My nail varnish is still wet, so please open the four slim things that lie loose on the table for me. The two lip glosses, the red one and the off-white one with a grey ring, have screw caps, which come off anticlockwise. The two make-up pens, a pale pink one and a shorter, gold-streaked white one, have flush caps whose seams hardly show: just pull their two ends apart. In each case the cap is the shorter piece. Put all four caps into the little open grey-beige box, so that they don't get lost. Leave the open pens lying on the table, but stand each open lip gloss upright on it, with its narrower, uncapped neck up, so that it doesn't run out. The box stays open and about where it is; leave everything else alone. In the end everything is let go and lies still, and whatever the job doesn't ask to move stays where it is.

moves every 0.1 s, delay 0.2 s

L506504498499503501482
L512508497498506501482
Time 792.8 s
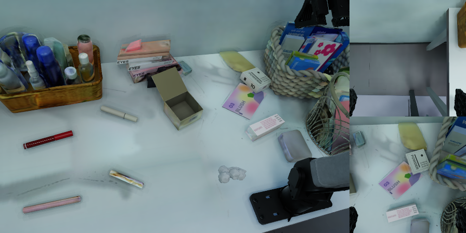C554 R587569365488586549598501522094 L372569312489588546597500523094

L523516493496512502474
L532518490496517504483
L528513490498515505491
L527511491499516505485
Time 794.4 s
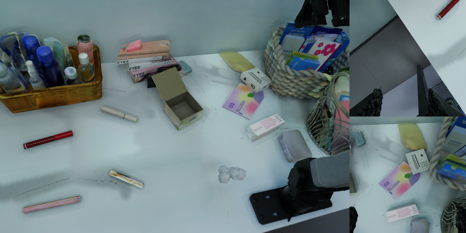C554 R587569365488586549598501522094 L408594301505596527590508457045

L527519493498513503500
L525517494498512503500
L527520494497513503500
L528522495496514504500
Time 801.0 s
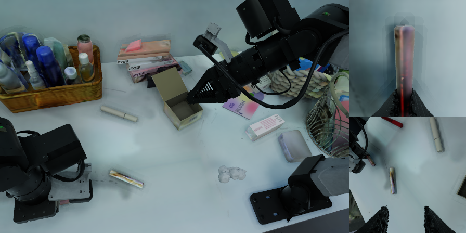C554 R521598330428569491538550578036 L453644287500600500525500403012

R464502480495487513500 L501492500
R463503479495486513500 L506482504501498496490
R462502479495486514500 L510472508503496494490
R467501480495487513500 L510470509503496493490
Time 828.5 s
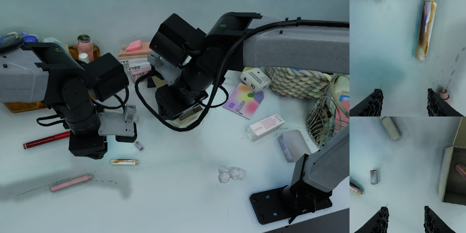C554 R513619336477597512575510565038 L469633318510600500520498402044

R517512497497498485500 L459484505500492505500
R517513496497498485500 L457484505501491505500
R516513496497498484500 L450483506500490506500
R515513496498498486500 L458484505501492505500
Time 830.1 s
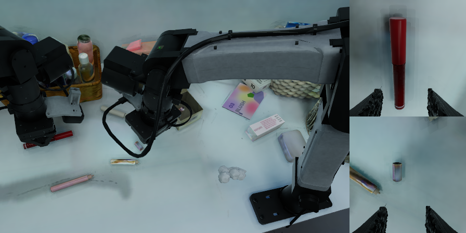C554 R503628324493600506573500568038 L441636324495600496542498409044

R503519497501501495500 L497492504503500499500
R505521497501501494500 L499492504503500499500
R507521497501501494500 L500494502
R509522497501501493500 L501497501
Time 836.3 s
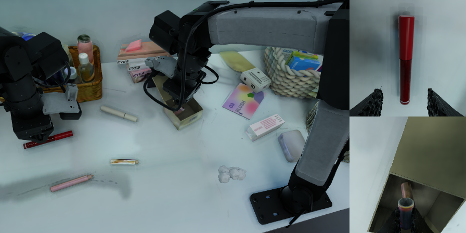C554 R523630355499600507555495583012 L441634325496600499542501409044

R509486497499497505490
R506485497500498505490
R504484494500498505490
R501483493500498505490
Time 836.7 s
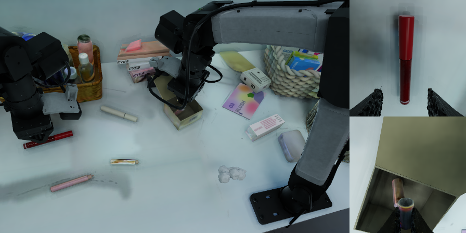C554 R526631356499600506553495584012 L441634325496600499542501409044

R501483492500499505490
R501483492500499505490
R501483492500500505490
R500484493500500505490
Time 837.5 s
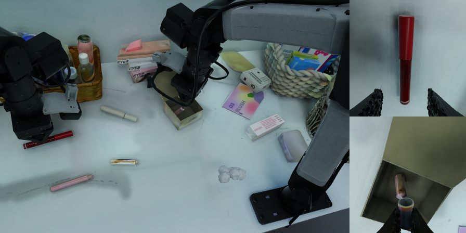C554 R526627355494600507552497585012 L441634325496600499542501409044

R502502498
R502501498
R502501499
R501501499
hold
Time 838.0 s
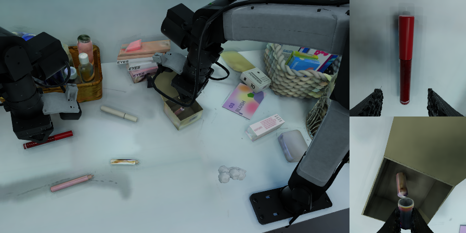C554 R526627354494600507552497585012 L441634325496600499542501409044

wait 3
R500508500 L500511501500501500500
R500514500 L500522502500503500500
R499520500 L500527502
R495521504 L501529502
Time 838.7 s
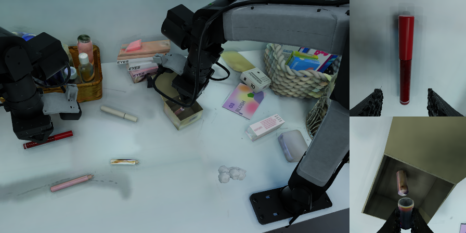C554 R528629352497600504552498585012 L440636325495600497542500409044

R492520507502500503490 L501523503502501499495
R491521507502500503490 L502518505503501498495
R491520507 L502513504503501498493
R492520506 L502511504502501498495
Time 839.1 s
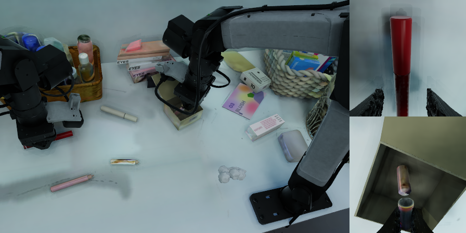C554 R529633352496600505552498585012 L440642324495600497541499409039

R492516506501500502514 L501509502501501499489
R492513505501500502513 L500508502501501499492
R494512504501500501511 L500507501
R494511504 L500506502
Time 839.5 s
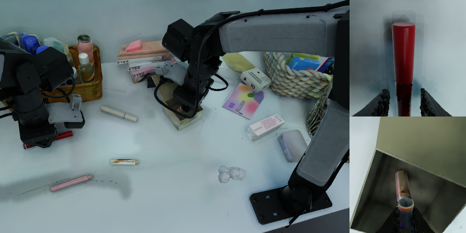C554 R528635353496600505552498585023 L441643325495600497541499409028

R494510504 L500506502
R495510504 L499505501
R496501503 L499504501
R498490502 L499504500
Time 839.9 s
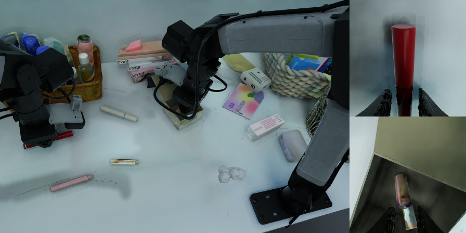C554 R528636353495600506552498585023 L441643325495600498540500409028

R498472501 L498504499500500500491
R497457501 L498504499500500500491
R498455501 L499504499500500500494
R501455494500505501500 L498504499500500500480
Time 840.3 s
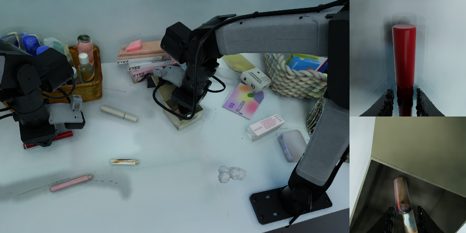C554 R527635354496600505552498585023 L441643325495600498540500408020

R505456486499509500500 L498504499500499500480
R504457480499515500500 L498496498500499500488
R502459476500518501500 L499490498500499500488
R502463474500521500500 L506478498503499496488
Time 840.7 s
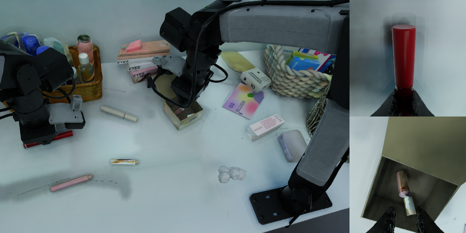C554 R526627352496600505557498582023 L441643325496600498540500408013

R504466474500523500500 L515466498506498492490
R504467477500524500505 L526457497509497487490
R504467478500523500505 L535450496513495481490
R504469484501519501500 L535457495511496482490
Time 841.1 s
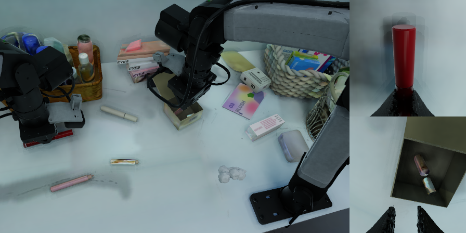C554 R525622344498600503571500571026 L442640326498600501541502409013

R504470484502519501500 L539460496511495480490
R505470482502519501500 L541461498512494478490
R505471484502516501500 L537464498511495480490
R505470484502517501500 L543461499513495477490
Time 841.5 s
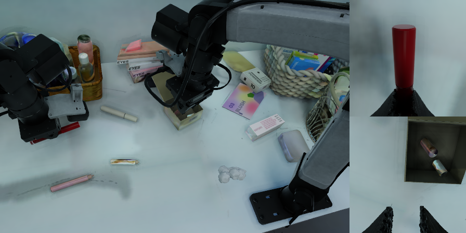C554 R525618338499600501583500556028 L451631323513599511544505410013

R505469484502519501500 L548460502515494475490
R505471486502516500500 L543465501513495478490
R505470484502517500500 L548467502514495476490
R506470483502518500500 L552467504515494474490
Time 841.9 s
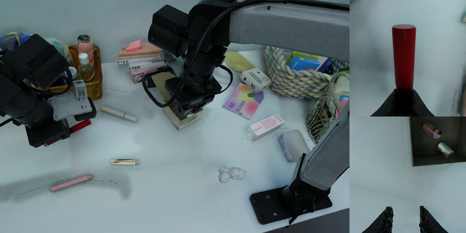C554 R524615334500600501589500545028 L459627321525595520547507412013

R507472485502516500500 L547470504514495476490
R508471484502517501505 L552466505516495475490
R508470483502519501505 L555462508518494473490
R508472485502516501500 L549462508517494475490
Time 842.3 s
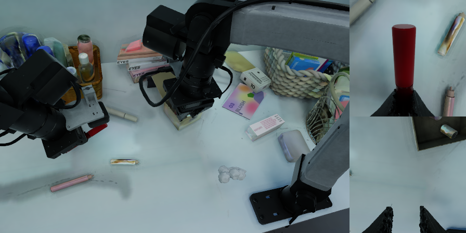C554 R523612329501600500595499533030 L470627318537589528550507414013

R507471483501517500500 L551460509518494473490
R508471482501518500500 L553457511519492472490
R508473484501516500500 L547458511517493474490
R509474482501517500500 L551457509518493473490
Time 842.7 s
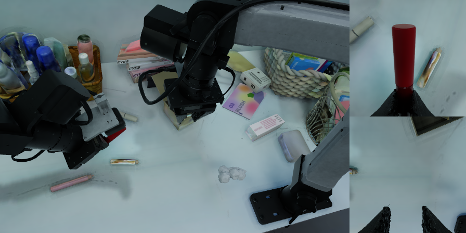C554 R522608324502600500599498517032 L484626316551577539553507415013

R510472481500519500500 L552460510518492472490
R509472483501517501500 L545467510515493475490
R509473483500516501500 L548473507515493474490
R510476483500517501500 L549474508517492471490
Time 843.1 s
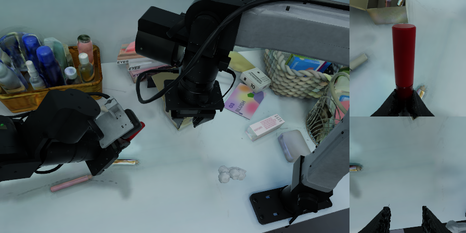C554 R522605319503600500600497502032 L496623315561563548556508418013

R510478485500514500500 L542472508515493474490
R510485488500511501500 L544476505515494472490
R510490492501508501500 L543474508516493470490
R510493494501506501500 L539475508516493471490
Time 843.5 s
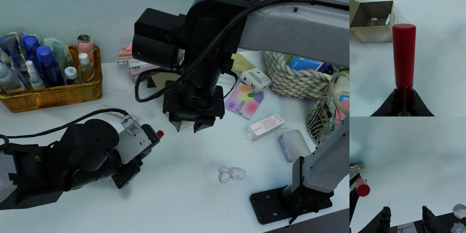C554 R522604316503600499600497491032 L507627315567548556560509420013

R510499495501504501500 L536476504514494473490
R507501496501503501500 L533466505514495472490
R505501498501502502500 L532462506513495473490
R503499498501501503500 L529465505511496475490
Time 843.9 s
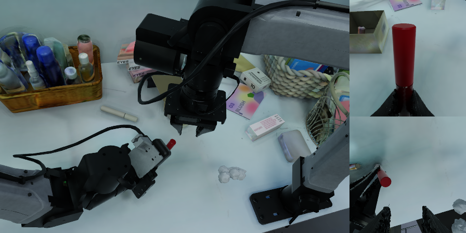C554 R524606315505600499599495488032 L514633314570536561563509423013

R503497498502501503500 L525467503510496478490
R503495498502501503500 L520468502508497481490
R503493499502501504500 L518470502507498483490
R503493499501501503500 L517472502506498485490
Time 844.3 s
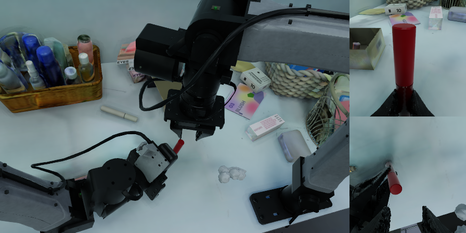C554 R523609315505600498599495487032 L520632315572523565566506425013

R504493499501501503500 L517474501506498485490
R504494499501501503500 L517475500506498485490
R505495499 L516476499506499486490
R505493499502501503500 L514476499505499487490
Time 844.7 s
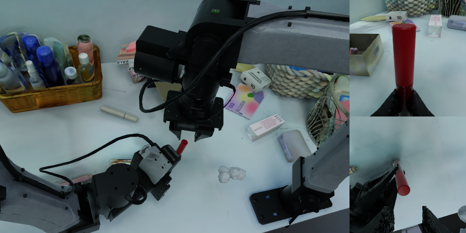C554 R523610315505600499599495487032 L523632315572516567567504426013

R504491499502501503500 L511477499504499489490
R504489499502501503500 L509477499504500490490
R504489499 L509476499503500491490
R504489499 L509477499503500491490
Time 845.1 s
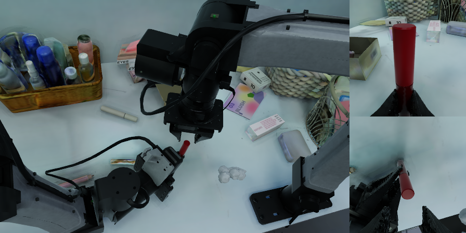C554 R523611315504600499599496487032 L524632315572514568568504427013

R504491498 L509477499503500491490
R503494498 L508478500503500491490
R503498499 L505483500502500493490
R503500500 L501490501501499496490
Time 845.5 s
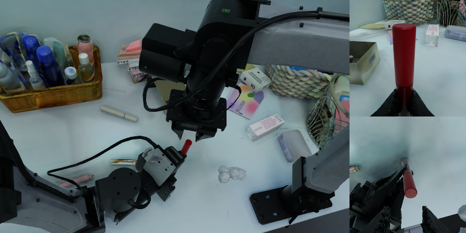C554 R523608314500600500599500487032 L526628315573508567568502426013

R503500500 L500496501
R503500500
R503500500
hold
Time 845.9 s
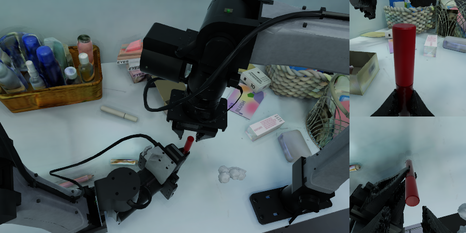C554 R524608314501600500599499486032 L526626315573506568568501427013

hold
hold
hold
hold
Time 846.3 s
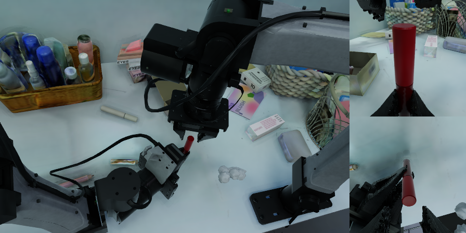C554 R524608314502600499599498486032 L526626315573506568568501427013

R501506504
R502511506
R502516506
R500519505
R495515506501499503500
R493511506501499504500
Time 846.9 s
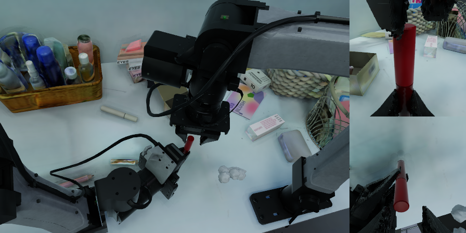C554 R527611313506600498599494486032 L526626315573506568568500427013

R492507506501499504492
R494507505501499504492
R495506505501499503490
R495505505501499503494
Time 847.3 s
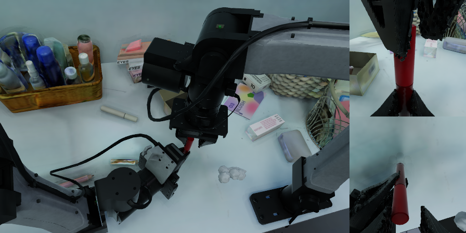C554 R526613314505600498599495486025 L526626315573506568568500427013

R496503505501499503500
R497503504
R497503504
R497502504
